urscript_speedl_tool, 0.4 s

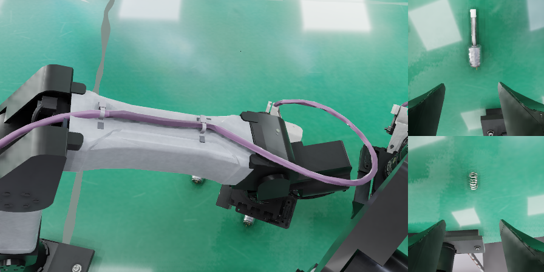R 286 613 215, 0 100 5, 94 1 -33, 65. L 81 620 232, 8 94 34, 94 4 -33, 65. Camera 702, 0 86 52, 100 0 0

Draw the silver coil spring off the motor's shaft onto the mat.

speedl(in_tool([-0.002, -0.001, 0.004, 0.00, -0.01, -0.01]), a=5) # right
rq_move(62) # right
speedl(in_tool([-0.002, -0.001, 0.005, 0.01, 0.00, 0.01]), a=5) # left
rq_move(62) # left
